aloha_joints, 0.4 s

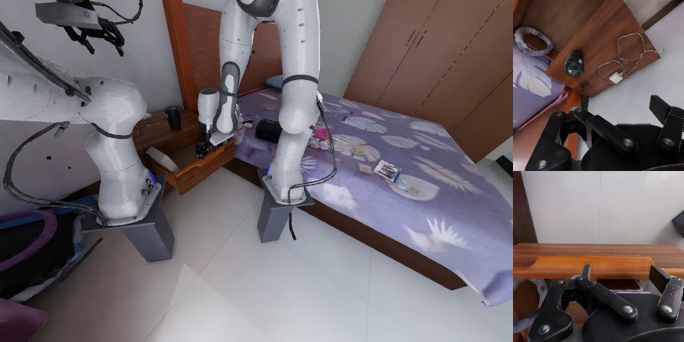R joints 49 21 -1 -153 -29 180 31, 252 31 -17, 8 8 -99, -70 71 0, 89. L joints 4 -62 9 -161 2 127 7, 350 365 397, 48 -2 -87, 0 100 -2, 88. Camera -507 3 538, 71 -25 -65, -22 -97 12
[0.065, -1.089, 0.150, -2.812, 0.041, 2.222, 0.122, 1.00, 0.848, 0.368, -0.015, -2.667, -0.511, 3.141, 0.545, 1.00]

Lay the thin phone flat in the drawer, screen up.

[0.065, -1.089, 0.150, -2.812, 0.041, 2.222, 0.122, 1.00, 0.858, 0.400, -0.021, -2.640, -0.510, 3.147, 0.548, 1.00]
